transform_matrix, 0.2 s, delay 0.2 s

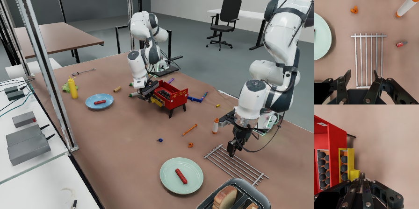R 459 0 97, -27 1 -96, 96 -2 -27, 1. L 434 632 116, 1 0 -100, -100 -1 -1, 60. Camera 1126 908 806, -53 -65 -55, -78 63 0
right matrix: 0.024 0.962 -0.272 0.459 1.000 -0.022 0.011 0.000 0.005 -0.272 -0.962 0.097; gripper: 0.001
left matrix: 0.013 -1.000 0.005 0.434 -1.000 -0.013 0.000 0.632 0.000 -0.005 -1.000 0.116; gripper: 0.060

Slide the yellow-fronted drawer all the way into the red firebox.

right matrix: 0.058 0.961 -0.271 0.438 0.998 -0.056 0.016 -0.004 0.000 -0.271 -0.962 0.099; gripper: 0.000
